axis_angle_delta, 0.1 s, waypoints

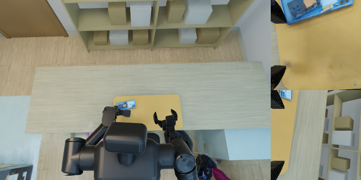R 277 -230 219, 83 11 -55, 15 -99 3, 105. L 275 129 33, 0 1 -100, -99 12 0, 90. Camera 46 -44 1406, 31 1 -95, -2 -100 -1

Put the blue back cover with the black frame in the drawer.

left position: 2.9 -2.1 0.1; rotation: -0.04 -0.08 1.00 0.5; gripper: 9.0
